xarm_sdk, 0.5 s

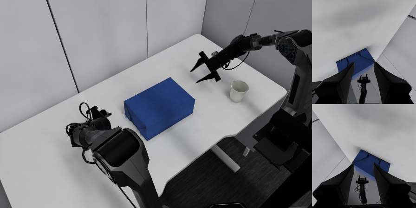R 405 -223 106, 40 62 -68, -86 0 -51, 50. L 417 208 105, 37 -64 -67, 86 -3 51, 50. Camera -128 424 879, 51 -40 -76, -62 -79 0
right.set_servo_cartesian([405.4, -223.3, 106.2, -142.9, 32.1, -68.2])
right.set_gripper_position(424)
left.set_servo_cartesian([417.4, 208.3, 104.5, 143.0, 32.5, 65.7])
left.set_gripper_position(424)

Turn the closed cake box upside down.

finish()
